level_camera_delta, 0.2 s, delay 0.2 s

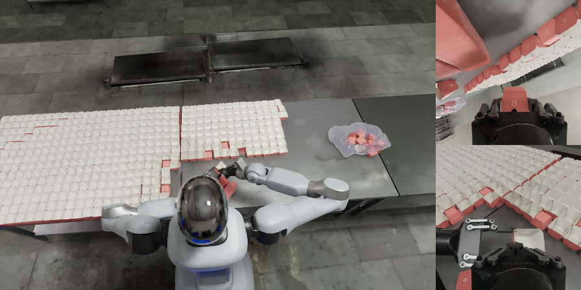R 0 1264 598, -62 68 39, 61 12 78, 2. L -1 1285 613, 56 24 79, -70 -37 61, 47. Camera 1428, 0 85 52, 100 0 0

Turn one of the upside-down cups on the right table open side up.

R510502510500500500498 L499500500499500500534
